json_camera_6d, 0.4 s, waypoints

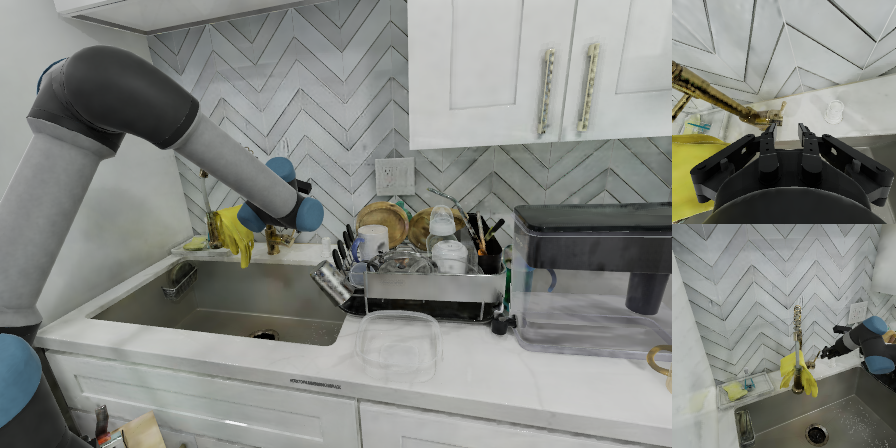R -142 8 1082, 0 51 86, 93 31 -19, 35. Camera 464, -9 -94 -32
{"arm": {"position": [-0.142, 0.008, 1.082], "rotation": [0.360, -0.804, 0.474, 0.933, 0.309, -0.185], "gripper": 0.035}}

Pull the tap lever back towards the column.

{"arm": {"position": [-0.145, 0.008, 1.087], "rotation": [0.349, -0.809, 0.474, 0.937, 0.302, -0.174], "gripper": 0.035}}
